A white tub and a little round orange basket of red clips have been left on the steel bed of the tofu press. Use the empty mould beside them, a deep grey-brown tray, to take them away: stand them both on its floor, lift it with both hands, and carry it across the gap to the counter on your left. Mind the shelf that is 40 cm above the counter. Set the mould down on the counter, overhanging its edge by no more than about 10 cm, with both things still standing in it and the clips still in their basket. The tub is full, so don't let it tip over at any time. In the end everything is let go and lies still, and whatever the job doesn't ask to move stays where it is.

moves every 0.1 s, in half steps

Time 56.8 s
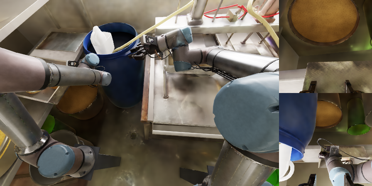C558 R477613387410541517482500402045 L359662405423558527467500406045

L436502550500486500500
L435502550500486500500
L435502548499484502500
L433500547499484502500
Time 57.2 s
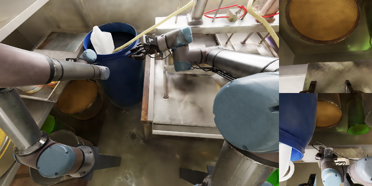C558 R477613387410541517482500402045 L352662411422558522473500404045

L434500545499484502500
L435500543500486500500
L442500539500488500500
L449500533500490500500
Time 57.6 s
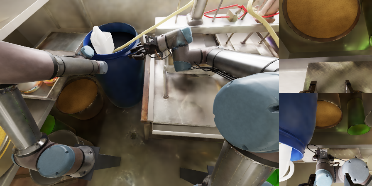C558 R477613387410541517482500402045 L345662416420558517478500402045

L463500523500492500500
L474500514
L483500507
L488502504
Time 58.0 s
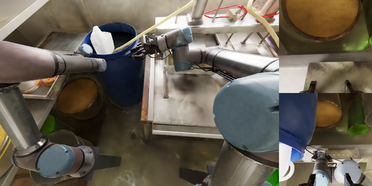C558 R477613387410541517482500402045 L342662419420558515481500402045

L491502501
L493502502
L494502500
L494502500
L512488496499500502540
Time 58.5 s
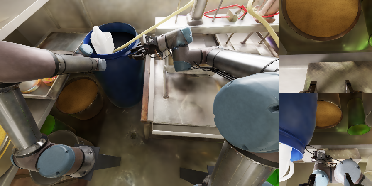C558 R477613387410541517482500402045 L342662419420558515481500402045

L530474491499500502540
L560438480499500502540
L584406470502500501540
L586372451500500500532
